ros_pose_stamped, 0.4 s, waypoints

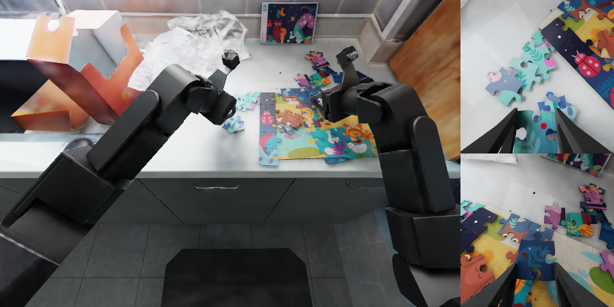R 597 -209 52, 73 28 -62, 42 -90 8, 41. L 569 33 45, 44 -43 -79, -70 -71 -1, 41. Base. Camera 219 25 430, 50 0 -87, -1 -100 0
right_pose: {position: {x: 0.5966, y: -0.2088, z: 0.0517}, orientation: {x: -0.875, y: -0.211, z: -0.433, w: 0.059}}
right_gripper: {position: 0.0412}
left_pose: {position: {x: 0.5691, y: 0.0331, z: 0.0455}, orientation: {x: 0.874, y: -0.360, z: 0.304, w: 0.121}}
left_gripper: {position: 0.0411}
base: {forward: 0.0000, left: 0.0000, turn_left: 0.000}

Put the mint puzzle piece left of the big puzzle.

right_pose: {position: {x: 0.5857, y: -0.1949, z: 0.0550}, orientation: {x: -0.855, y: -0.274, z: -0.434, w: 0.076}}
right_gripper: {position: 0.0367}
left_pose: {position: {x: 0.5227, y: 0.0452, z: 0.0439}, orientation: {x: 0.864, y: -0.383, z: 0.298, w: 0.134}}
left_gripper: {position: 0.0359}
base: {forward: -0.0006, left: -0.0001, turn_left: 0.000}
